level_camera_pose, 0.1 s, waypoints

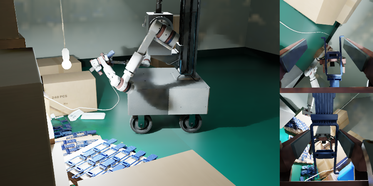R -290 487 2139, -3 -18 -98, -63 -76 15, 55. L -352 547 2070, -17 39 91, -59 -78 22, 75. Base. Head -5 58. Camera 975, 0 34 94, 100 0 0
R427622785497482402437424515055 L412637767483539591441422522075 B500500500 E500500

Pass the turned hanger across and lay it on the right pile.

R427622785497482402437424516044 L418627772488530595437424516075 B501501500 E501500
